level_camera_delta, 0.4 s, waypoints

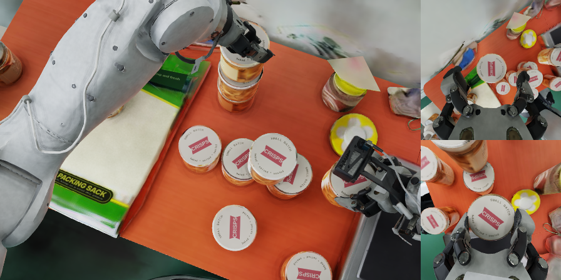R 259 800 151, -46 83 31, 56 0 83, 88. L 58 640 370, 46 83 33, 57 0 -82, 109. Camera 936, 0 96 27, 100 0 0

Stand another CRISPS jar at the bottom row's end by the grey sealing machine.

R490525500500501501459 L500535500499500500501
